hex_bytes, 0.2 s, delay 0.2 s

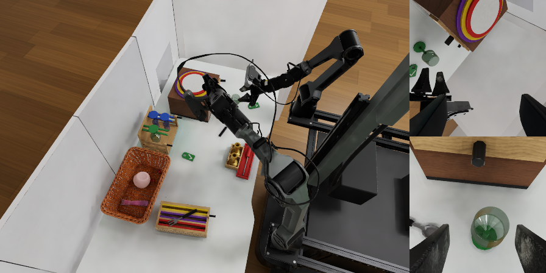R 170 980 821, -71 68 17, 20 -3 98, 55. L 36 745 635, -5 62 79, -51 -69 51, 64. Camera 1107, 0 85 52, 100 0 0

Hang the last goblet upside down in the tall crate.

7C181C8077CD7F18437388008008008008008005B3
